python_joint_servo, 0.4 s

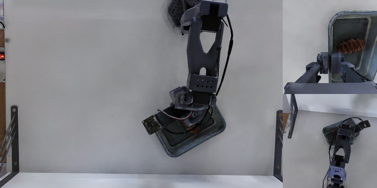R joints 5 2 2 72 127, 239 -22 53, 24 -5 -97, 84 50 18, 6. Camera 156 -128 729, 7 1 -100, -2 100 1
arm.servo_j([0.083, 0.040, 0.035, 1.260, 2.217])
arm.gripper.move(0.006)

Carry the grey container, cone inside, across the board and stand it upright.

arm.servo_j([0.111, 0.037, -0.037, 1.341, 2.218])
arm.gripper.move(0.000)
